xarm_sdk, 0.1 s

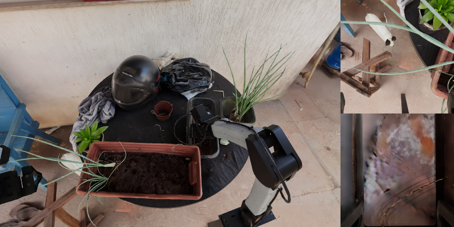R 395 -280 29, 38 -16 -91, -38 -93 0, 70. L 274 356 310, 47 1 -88, 1 -100 -1, 98. Camera 37 -3 800, 55 -17 -82, -30 -95 0
right.set_servo_cartesian([395.2, -280.4, 29.2, 179.8, -24.4, -22.0])
right.set_gripper_position(606)
left.set_servo_cartesian([274.0, 356.4, 310.1, -179.6, -27.9, 0.3])
left.set_gripper_position(850)

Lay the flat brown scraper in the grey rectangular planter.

right.set_servo_cartesian([396.0, -280.5, 32.2, 179.8, -24.1, -22.0])
right.set_gripper_position(696)
left.set_servo_cartesian([274.0, 356.3, 310.2, -179.7, -27.9, 0.3])
